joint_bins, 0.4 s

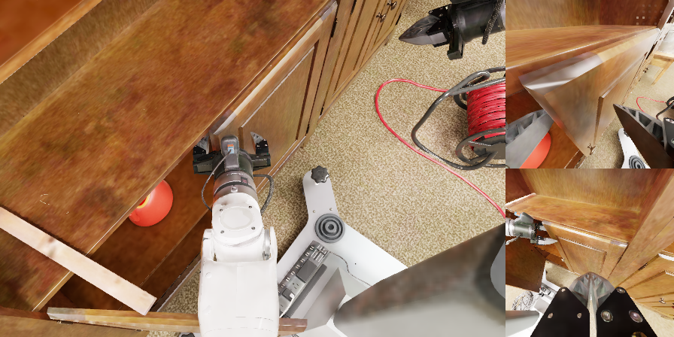R joints 79 -30 -159 -121 78 -43 1, 272 -374 69, 70 31 -65, 41 -91 0, 0. L joints 68 -61 -22 -80 -36 6 5, 456 -63 -84, 60 -62 -50, -72 -69 0, 86. Camera 179 217 702, 24 -30 -92, -79 -62 0

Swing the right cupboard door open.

128 128 128 128 128 128 128 0 139 150 136 91 133 139 132 254
